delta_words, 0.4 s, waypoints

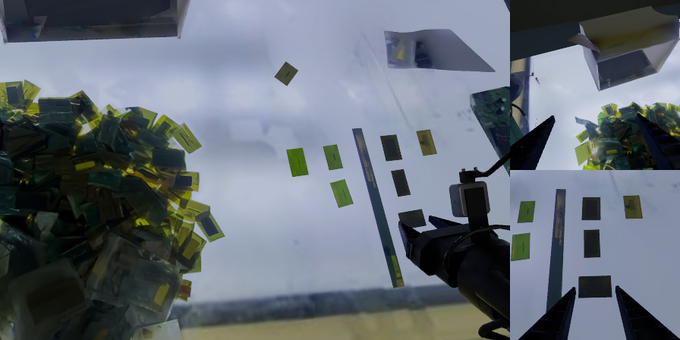R 456 832 203, -13 78 61, 98 0 22, 50. L -169 620 264, 9 55 83, 99 3 -12, 103. Camera 847, 23 93 30, 97 -24 0

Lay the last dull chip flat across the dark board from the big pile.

R left 2 up 5 away 2 tipaway 0 close 1
